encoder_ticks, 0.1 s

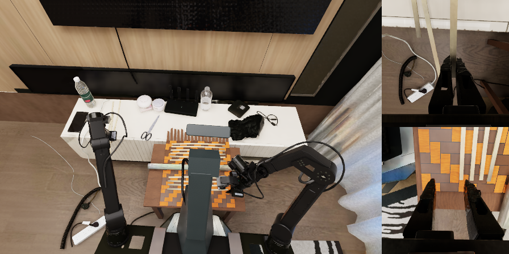R joints 55 80 -33 11 -12 -44, 156 -133 125, -2 38 -93, 100 4 0, 29. L joints 29 105 -73 10 -21 16, 411 492 78, 38 3 -93, 6 -100 0, 7. Camera -147 26 1049, 56 3 -83, 6 -100 1
2676,2959,1670,2171,1917,1550,29,2381,3245,1218,2165,1810,2228,7

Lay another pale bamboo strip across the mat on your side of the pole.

2676,2959,1670,2171,1917,1550,30,2407,3139,1415,2094,1759,2336,0
